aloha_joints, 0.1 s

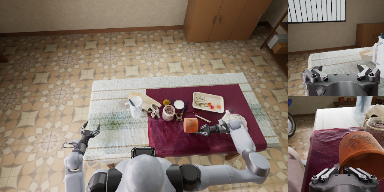R joints -170 -2 111 75 61 26 -84, 344 -400 69, 11 84 -53, 99 -14 -1, 8. L joints 99 -63 -72 -135 -40 35 21, 420 336 192, 93 -24 -28, -25 -97 1, 90. Camera -97 5 1281, 55 -3 -83, -7 -100 0
[1.723, -1.094, -1.260, -2.353, -0.690, 0.611, 0.370, 1.00, -2.964, -0.042, 1.941, 1.306, 1.060, 0.453, -1.464, 0.09]

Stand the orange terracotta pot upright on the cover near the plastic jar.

[1.723, -1.094, -1.260, -2.353, -0.690, 0.611, 0.370, 1.00, -2.961, -0.035, 1.944, 1.315, 1.058, 0.455, -1.460, 0.00]
